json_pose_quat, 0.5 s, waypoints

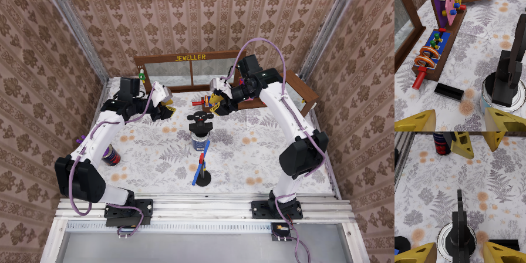R 316 -46 301, -2 83 -56, 100 4 3, 33. L 343 115 265, 37 -77 -51, -92 -39 -7, 35. Camera -172 -22 947, 50 4 -86, 2 -100 -4
{"right": {"position": [0.316, -0.046, 0.301], "rotation": [0.331, -0.606, -0.642, -0.332], "gripper": 0.033}, "left": {"position": [0.343, 0.115, 0.265], "rotation": [0.246, 0.717, -0.493, 0.426], "gripper": 0.035}}

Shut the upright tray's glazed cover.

{"right": {"position": [0.320, -0.040, 0.287], "rotation": [0.312, -0.621, -0.658, -0.289], "gripper": 0.034}, "left": {"position": [0.411, 0.175, 0.244], "rotation": [0.153, 0.734, -0.332, 0.572], "gripper": 0.034}}
